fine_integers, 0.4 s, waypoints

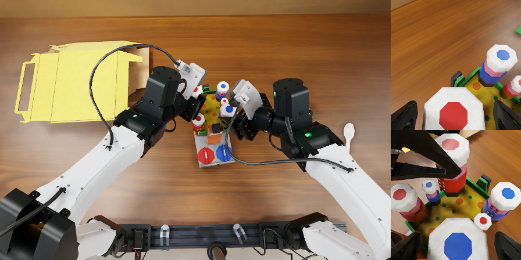R 315 -68 169, 48 63 -61, 79 -61 -1, 65. L 373 25 170, 63 -48 -61, -61 -79 -1, 64. Camera 61 29 791, 31 -1 -95, -2 -100 0
31512,-6789,16885,-22596,-11016,-11025,6502,37345,2490,16965,24521,-8360,12161,6446

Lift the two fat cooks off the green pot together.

31483,-6795,16892,-22660,-10926,-10899,4062,37384,2508,16959,24596,-8248,12158,4040
